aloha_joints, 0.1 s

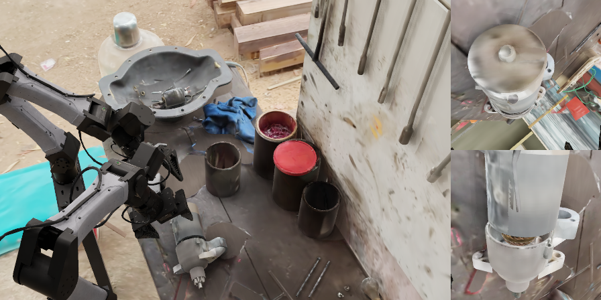R joints 46 73 56 -57 21 -44, 221 -88 128, 43 -9 -90, 90 -4 43, 93. L joints -22 61 25 -5 30 -105, 237 39 107, 41 -71 -57, 76 -8 64, 93. Camera 104 -810 1290, 20 60 -77, 95 -32 0
[-0.389, 1.063, 0.436, -0.087, 0.517, -1.832, 0.99, 0.811, 1.282, 0.970, -0.996, 0.374, -0.760, 0.99]

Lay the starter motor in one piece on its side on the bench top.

[-0.387, 1.068, 0.443, -0.093, 0.549, -1.827, 1.00, 0.807, 1.279, 0.970, -1.030, 0.379, -0.757, 1.00]
